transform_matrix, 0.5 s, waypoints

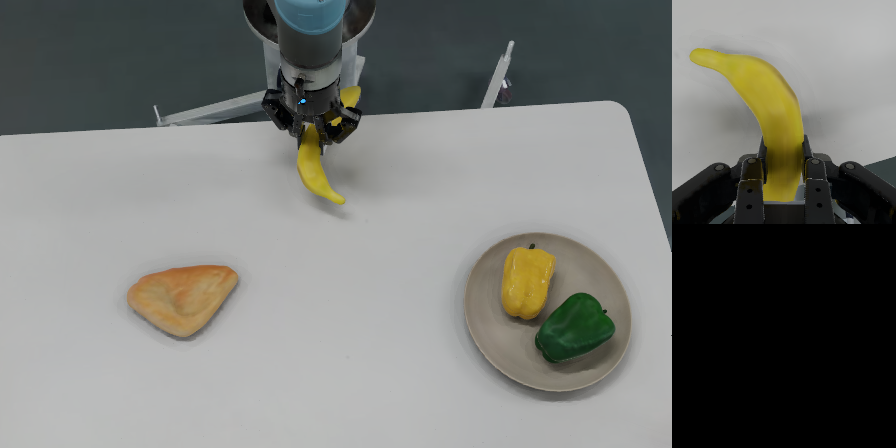R 371 82 54, 1 0 -100, -9 -100 0, 28. Camera 962 214 970, -45 -7 -89, -18 98 1
matrix: 0.996 -0.092 0.005 0.371 -0.092 -0.996 -0.001 0.082 0.005 0.000 -1.000 0.054; gripper: 0.028

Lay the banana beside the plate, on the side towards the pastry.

matrix: 1.000 0.002 -0.002 0.509 0.002 -1.000 -0.001 0.195 -0.002 0.001 -1.000 0.059; gripper: 0.000
